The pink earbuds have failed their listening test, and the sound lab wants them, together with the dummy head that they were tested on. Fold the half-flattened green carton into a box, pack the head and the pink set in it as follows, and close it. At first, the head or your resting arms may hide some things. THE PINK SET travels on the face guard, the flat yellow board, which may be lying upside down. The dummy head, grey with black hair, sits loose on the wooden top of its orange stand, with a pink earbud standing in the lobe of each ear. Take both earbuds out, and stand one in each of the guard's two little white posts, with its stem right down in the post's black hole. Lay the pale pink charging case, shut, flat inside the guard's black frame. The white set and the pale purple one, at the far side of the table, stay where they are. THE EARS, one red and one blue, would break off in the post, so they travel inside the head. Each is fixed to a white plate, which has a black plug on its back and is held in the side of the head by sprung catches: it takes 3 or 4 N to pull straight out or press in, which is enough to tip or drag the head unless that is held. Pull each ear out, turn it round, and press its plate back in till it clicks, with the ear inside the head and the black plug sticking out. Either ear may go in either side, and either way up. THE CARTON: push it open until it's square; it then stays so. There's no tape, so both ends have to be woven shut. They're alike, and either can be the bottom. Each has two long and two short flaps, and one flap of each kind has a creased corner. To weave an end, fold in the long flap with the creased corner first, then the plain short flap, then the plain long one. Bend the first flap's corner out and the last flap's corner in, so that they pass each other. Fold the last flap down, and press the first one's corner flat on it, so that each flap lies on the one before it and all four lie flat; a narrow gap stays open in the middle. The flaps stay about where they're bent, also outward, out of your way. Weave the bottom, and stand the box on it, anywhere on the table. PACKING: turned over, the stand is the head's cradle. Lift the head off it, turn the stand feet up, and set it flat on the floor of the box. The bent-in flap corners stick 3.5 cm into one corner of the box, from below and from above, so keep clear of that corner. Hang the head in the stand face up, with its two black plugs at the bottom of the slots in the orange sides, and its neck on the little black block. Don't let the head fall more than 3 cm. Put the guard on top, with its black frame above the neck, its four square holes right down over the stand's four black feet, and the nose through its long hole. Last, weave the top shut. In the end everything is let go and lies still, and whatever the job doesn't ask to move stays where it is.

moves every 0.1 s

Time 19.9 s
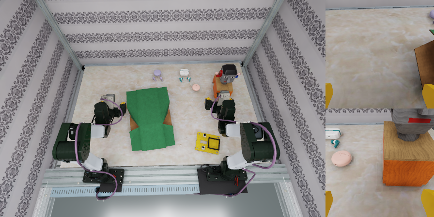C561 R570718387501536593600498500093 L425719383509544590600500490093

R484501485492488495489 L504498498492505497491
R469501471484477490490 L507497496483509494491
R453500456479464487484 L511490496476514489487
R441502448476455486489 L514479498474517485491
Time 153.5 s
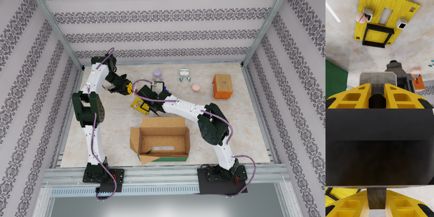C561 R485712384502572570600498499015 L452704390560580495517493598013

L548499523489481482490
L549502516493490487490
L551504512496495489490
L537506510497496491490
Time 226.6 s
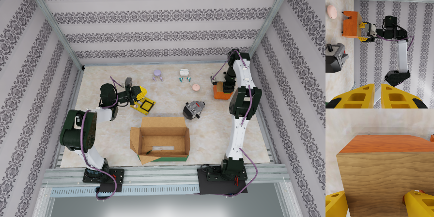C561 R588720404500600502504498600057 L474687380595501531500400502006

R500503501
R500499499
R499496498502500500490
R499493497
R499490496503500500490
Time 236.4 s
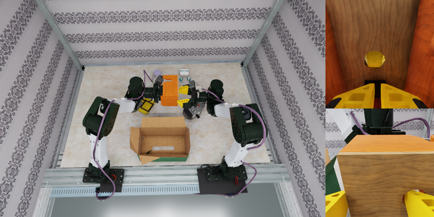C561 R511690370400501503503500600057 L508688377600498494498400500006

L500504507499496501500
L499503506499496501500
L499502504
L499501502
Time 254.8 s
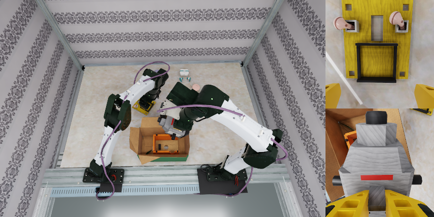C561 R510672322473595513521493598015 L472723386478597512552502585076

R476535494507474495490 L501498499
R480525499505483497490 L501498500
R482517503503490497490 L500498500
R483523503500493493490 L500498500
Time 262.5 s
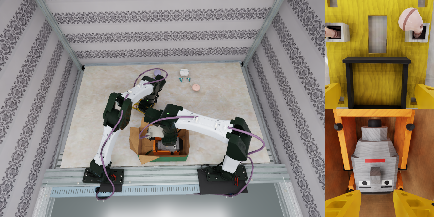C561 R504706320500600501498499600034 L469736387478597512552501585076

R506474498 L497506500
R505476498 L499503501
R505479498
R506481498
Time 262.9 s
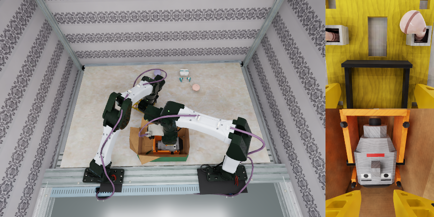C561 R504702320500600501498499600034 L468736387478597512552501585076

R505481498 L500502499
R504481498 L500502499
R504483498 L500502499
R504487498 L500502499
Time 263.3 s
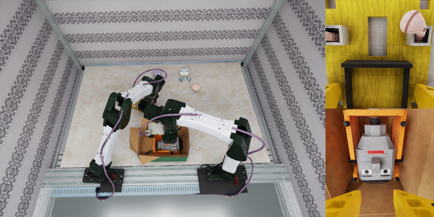C561 R504698320500600501498499600034 L468736387478597512552501585076

R504491498
R504492499
R503492499
R502494499
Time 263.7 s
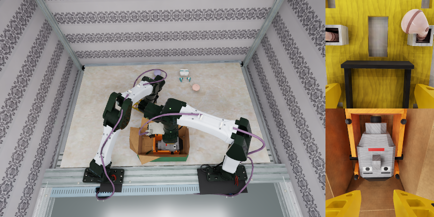C561 R504697320500600501498499600034 L468737387478597512552501585076

R502497499
hold
hold
hold
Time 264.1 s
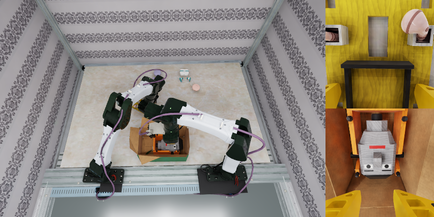C561 R505696319501600500498500600034 L468737387478597512552501585076

hold
hold
R499479503505502510500 L500499500500500500460
R499458506510503520500 L500499500500500500460
R511456530511516520505 L500499500500500500460
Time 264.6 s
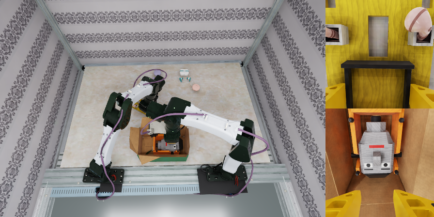C561 R506691320494600504499496600035 L468737387478597512552501585061

R521463555510528518505 L500499500500500500460
R528487577506538511507 L500487500500500500460
R530506582502541506505 L500475500
R527516580501539505507 L500462499
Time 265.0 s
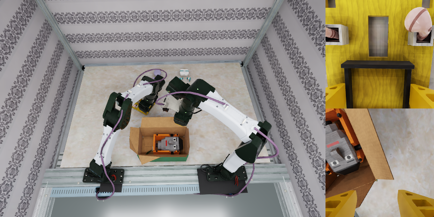C561 R518685341488598513538493592044 L468735387478597511552502585061

R525521583501538505505 L501452499501502500490
R524525584502536506507 L504440488499513499490
R524526585504534506505 L506429476496524498490
R524530584504532507507 L509418466495535497490
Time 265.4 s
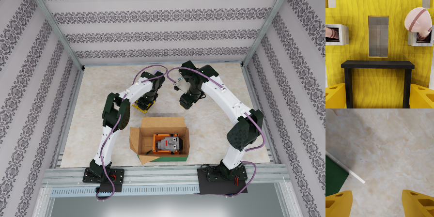C561 R528693365493599515571494570052 L468726384478597507561508579061

R524533585505530507505 L515408463497541494490
R524537584505528507507 L517410460498545493490
R524540584505526506505 L516419459497547494490
R523544582505524506508 L512430458497548495490
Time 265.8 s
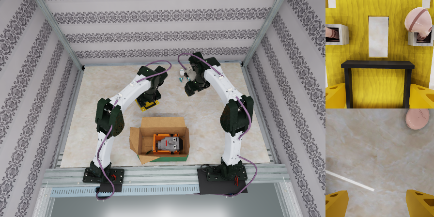C561 R538705389496598518589496546061 L474706374487599509588507546061

R524546581506523506505 L511437458497548495490
R525551577505522506507 L511441457499548494490
R525555575505520506505 L512442458500548493490
R515540552505514505500 L512445458502549492490
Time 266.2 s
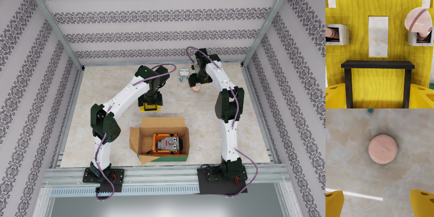C561 R547720412497598521597497525070 L479695363494600507600506501061

R505524529504508504500 L512450458503549491490
R497508512503503503500 L512455459504549491490
R493503511504501503500 L510461458504548492490
R493503511504500503500 L510469458503548493490
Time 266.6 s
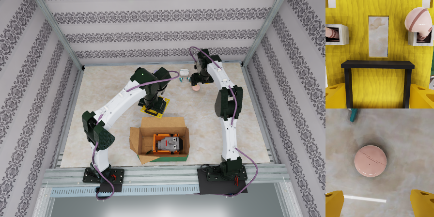C561 R550723415498598521598498520070 L484686353504600509590501456061

R493504510503500503500 L510474458502548493490
R494504509503500502500 L510479459502548493490
R495505506 L510481459503549492490
R497506503 L510483459504549491490
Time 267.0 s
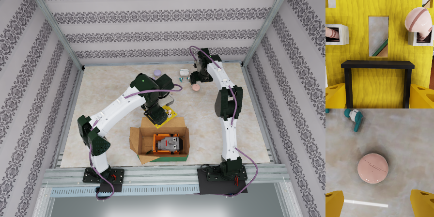C561 R548723418496597525598500519070 L487684341507600503561498421061

R498507500 L512485460505549488490
R499506498 L515490462506548486490
R499504498 L517495464507547485490
R500502498 L518502471507538485490
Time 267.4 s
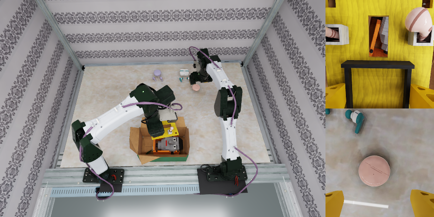C561 R548724418495597525598500519070 L489687329511599497520495402061

R500502498 L518506477507530485490
R501502498 L516511483505519487490
R501502498 L516511488505511486490
R501501498 L517510492505506486490
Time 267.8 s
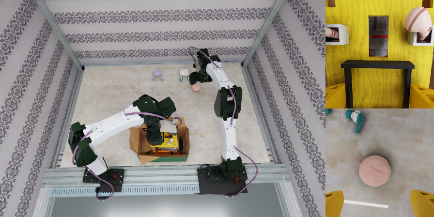C561 R548724418495597525598500519070 L490697323511599495501495400061

R501501498 L517510493505504486490
R501502498 L517510496505503486490
R501502498 L516512498504502487490
R501501498 L515512501504501487490
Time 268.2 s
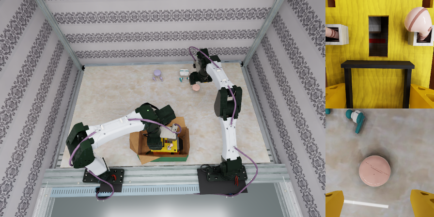C561 R548724418495597525598500519070 L490707321511599495499495400061

R501501498 L516512501504501487490
R501501498 L516502501504501487490
R501501498 L513496501504501489490
L511495501502501492490
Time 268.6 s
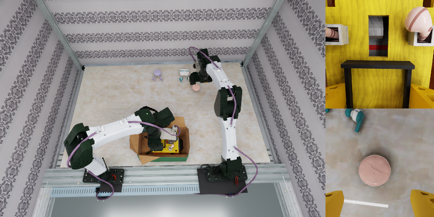C561 R548724418495597525598500519070 L492711321517599497499497400061

L509494500502501493490
L508493499502501494490
L508493499502501494490
L507492499502501494490
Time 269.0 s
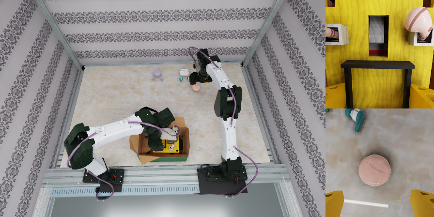C561 R548724418495597525598500519070 L493711321518598498498498400061

L506491499501500494490
L504491499501500495490
L503492499500500497490
L502496499
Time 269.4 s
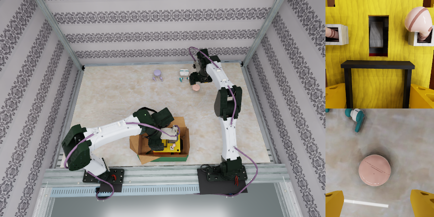C561 R548724418495597525598500519070 L494709321522597499498499400061

hold
hold
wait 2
R498510501 L502501503501500500490
R496519503 L503503504502501500490
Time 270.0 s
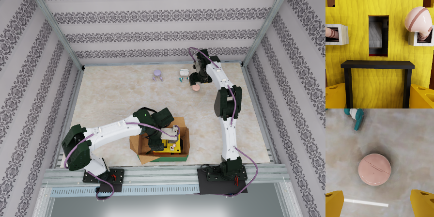C561 R548726417496597523598500520070 L494709321522597498497499400061

R495518503 L503503504
R494516510503500501500 L503503504
R494517513504500501500 L502503504
R495519513504501501500 L502503504
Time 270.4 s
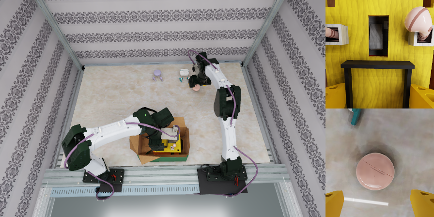C561 R548731416496598522598500520070 L494709321523597499497499400061

R495520512503501501500 L501503504
R495516511503501501500 L501503503
R495512512503500501500 L500503503
R495511511503500501500 L499503502
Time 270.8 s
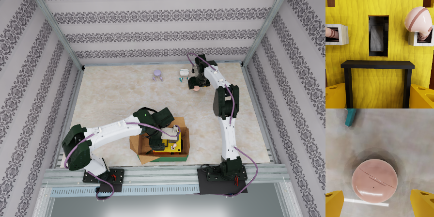C561 R547735417496598521598500519070 L495709321524597499497500400061

R495511510503500501500 L499503502
R495510511504500501500 L499501502
R495507510504500501500
R495506509503500501500
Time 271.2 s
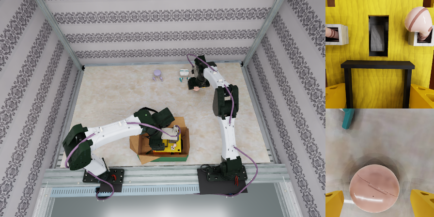C561 R547737418496597522598500519070 L495710322523597499496500400061

R495505508
R496504507
R496502508503500501500
R496501508503500501500
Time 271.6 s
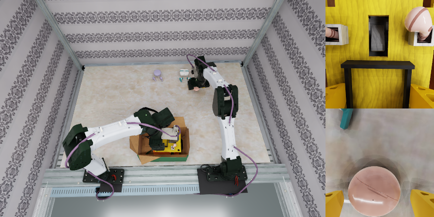C561 R547739419496597522598500520070 L495710322523597499496500400061

R496501507503500501500
R496500505
R497498504
R499498503
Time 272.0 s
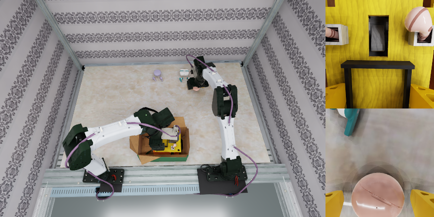C561 R546739420495597524598500520070 L495710322523597499496500400061

R500498502
R501498501
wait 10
L499504499
L498507499500499501490
L498510500
L497513500499498502490
L498515500
L497517499
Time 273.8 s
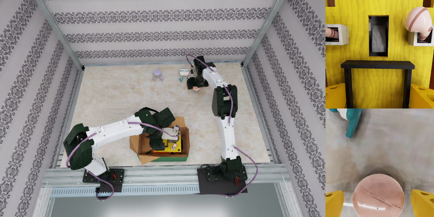C561 R546739420495597524598500520070 L495711322522598499497500400061

L497517499
L497518498
L497517498
L497518499
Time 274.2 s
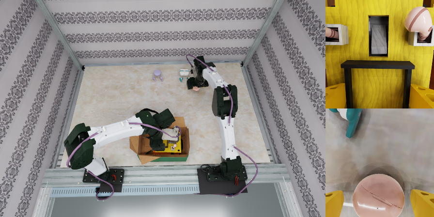C561 R546739420495597524598500520070 L495713322522597500497500400061

L497516499
L495515498
L495515497
L495515497
L495515497
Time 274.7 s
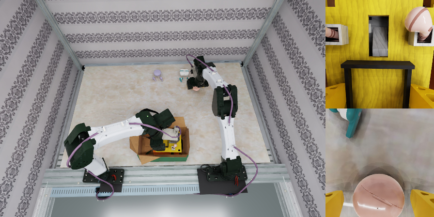C561 R546739420495597524598500520070 L496713322523597500497501400061

L495515497
L494514497
L494514497
L494514497
L494514497
L494514497
L494514497
L494514497
L493509497
L492505496
L491500496
L490495495
L490496495
L492495496
L492499496
L492502496
L492505496
L492508496
L491509495
L490512495
L491515495
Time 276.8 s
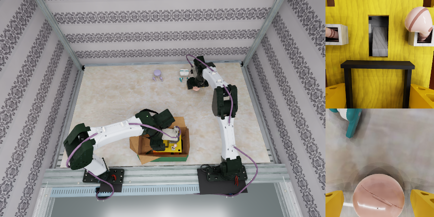C561 R546739420495597524598500520070 L496713322524597500497501400061

L491515495
L491515495498499503490
L491515496498499503490
L491515496498499503490
L491515495498499503490
L491515495498499503490
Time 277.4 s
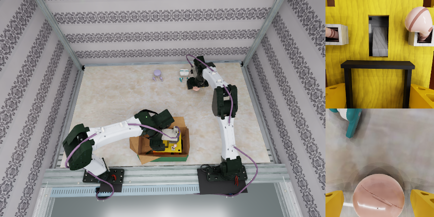C561 R546739420495597524598500520070 L495713322525597501497502400061

L491515495498499504490
L492515495498499504490
L492515495498499504490
L491515496498499504490
L491515496498499504490
L491515496498499504490
L491515495498499504490
L491515496498499504490
L490510495498499504490
L489505495498499504490
L488500494498499504490
L487495494498499504490
L488495495498499503490
L488495495498499503490
L489498494498500503490
L489502494498499503490
L489505494498499503490
L489508495498499503490
L489508494498499503490
L488511494498499503490
L487514494498499504490
L487515494498499504490
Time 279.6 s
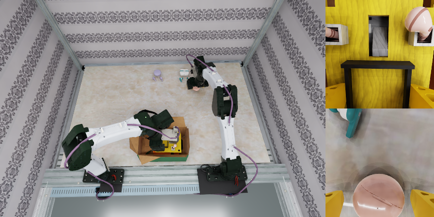C561 R546739420495597524598500520070 L495713322525597501497502400061

L488515494498499504490
L488515494498499504490
L488515494497499505490
L488515494497499505490
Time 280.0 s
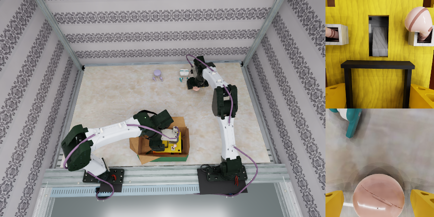C561 R546739420495597524598500520070 L495713322526597501497502400061

L488515494497500505490
L488515494497500505490
L488515494497499505490
L488515494497499505490
L488515494497499505490
L488515494497499505490
L488515494497499505490
L488515494497499505490
L488515494497499505490
L487510494497499505490
L486505493497500505490
L485500493497500505490
L484495493498499505490
L485495493498499504490
L485495493498499504490
L486498494498499504490
L486502494498499504490
L486502494498499504490
L486505494498499504490
L486507494498500504490
L486508494498499504490
L486511494498499504490
L486514494498499504490
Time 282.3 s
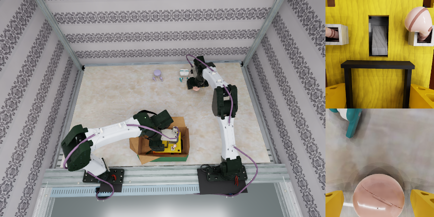C561 R546739420495597524598500520070 L495713322526597501497502400061

L485515493498499504490
L485515493497499505490
L485515493497499506490
L485515493497499506490
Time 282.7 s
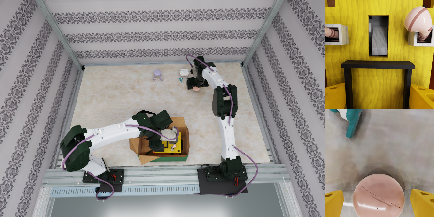C561 R546739420495597524598500520070 L495713322527596502497503400061

L485515493497499506490
L485515493497499506490
L485515493497499506490
L485515493497499506490
L485515493497499506490
L485515493497499506490
L485515493497499506490
L485515493497499506490
L485515493497499506490
L485515493497499506490
L500500500500500500490
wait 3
L499497500
L500494500
L500491500
L500488500
L500486500
L499485500
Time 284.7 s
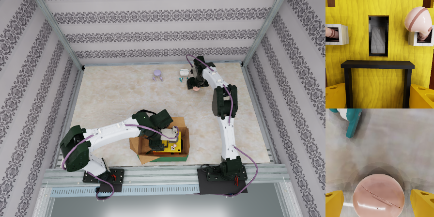C561 R546739420495597524598500520070 L495711322527596502497503400061

L499488500
L499490500
L499492500
L500493500
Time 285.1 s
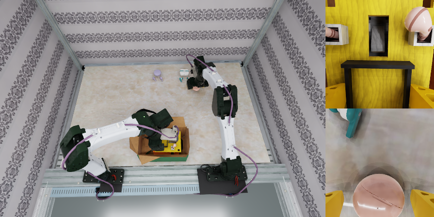C561 R546739420495597524598500520070 L495710322526597501497502400061

L500493500
L500493500
L500493500
L500495500
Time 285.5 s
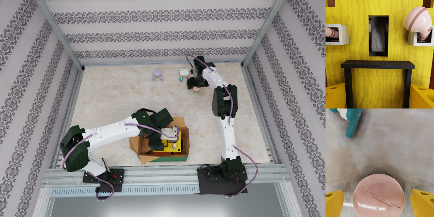C561 R546739420495597524598500520070 L495709322526597501497502400061

L500496500
L500497500
L500497500
L500497500
L501497500
L500497500
L500497500
L500498501
L500498500
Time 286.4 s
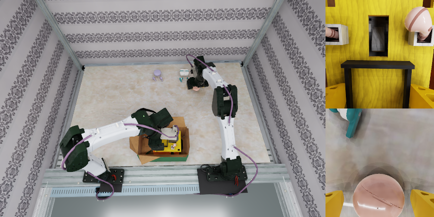C561 R546739420495597524598500520070 L495709322526597501497502400061

hold
hold
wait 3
L500501501499500501490
L499502501498499502490
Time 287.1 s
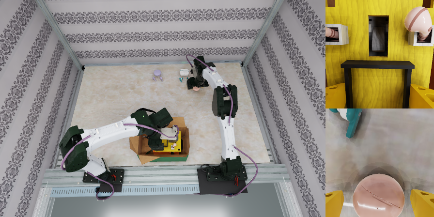C561 R546739420495597524598500520070 L495708322527596502497503400061

L499503501498499504490
L498506501497499505490
L497511501497499505490
L497516501497499505490
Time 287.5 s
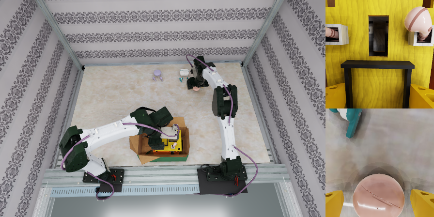C561 R546739420495597524598500520070 L495706322527596502497503400061

L497520501497499505490
L497522501497499505490
L497521500497499505490
L497521500497499505490
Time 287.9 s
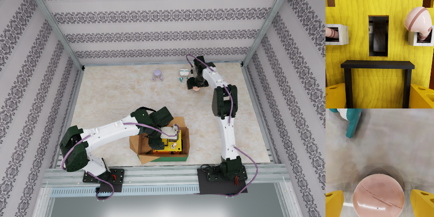C561 R546739420495597524598500520070 L495707322526596502497503400061

L497521500497499505490
L497520500497499505490
L497520500497499504490
L497520500497499504490
L497518500497499504490
L499511500
